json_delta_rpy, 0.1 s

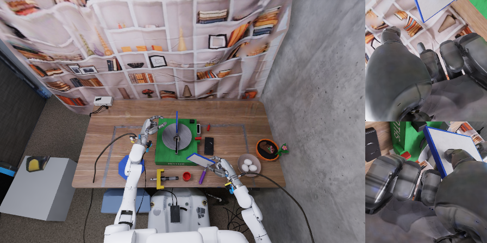R 377 -180 236, 24 84 -48, -94 34 11, 6, tips -44 -155 226, -43 -168 226, -19 -137 132, 1 -142 128, 18 -151 119. L 629 84 308, 32 -91 -28, 86 40 -32, 41, tips -82 139 222, -81 190 223, -42 139 132, -21 145 131, -2 149 119. Camera 58 -13 1304, 49 -2 -87, -1 -100 1

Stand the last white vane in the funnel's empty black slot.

{"right": {"position": {"x": 15.3, "y": 14.4, "z": 8.8}, "rotation": {"roll": -5.0, "pitch": -5.4, "yaw": 3.8}, "grip": 0.00}, "left": {"grip": 0.46}}
